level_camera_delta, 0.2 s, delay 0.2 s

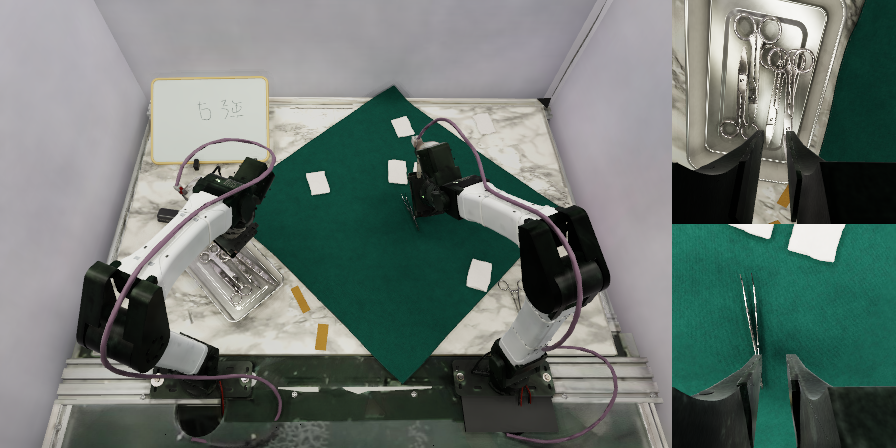R 214 895 559, -8 81 58, 98 -4 20, 23. L -208 836 423, -38 89 27, 59 1 80, 22. Camera 946, 1 87 49, 100 -1 0

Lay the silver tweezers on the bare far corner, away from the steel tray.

R481497511508491506499 L500500500500500500499
